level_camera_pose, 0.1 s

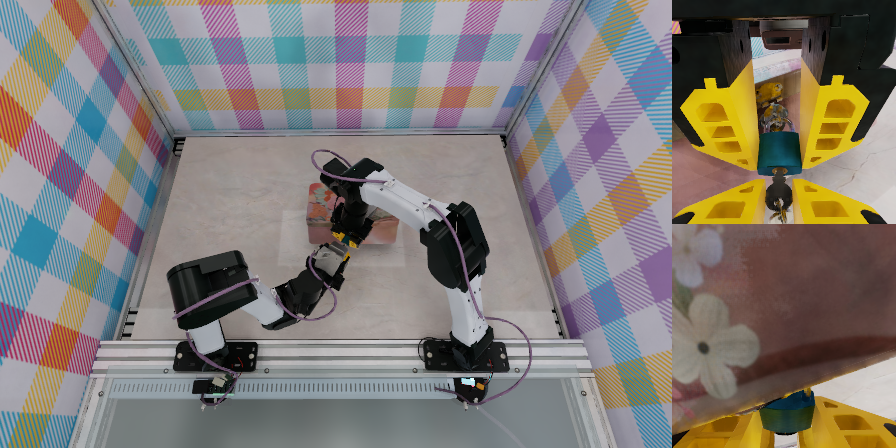R 18 843 438, -13 98 -11, 86 6 -51, 24. L 0 847 410, 50 17 85, 85 8 -52, 13. Camera 959, -1 87 50, 100 1 0
R504711360487598489586506449024 L500712353550517585585508448013

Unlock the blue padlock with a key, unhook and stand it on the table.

R503710358484598487586507449013 L500711354549516586586508449000
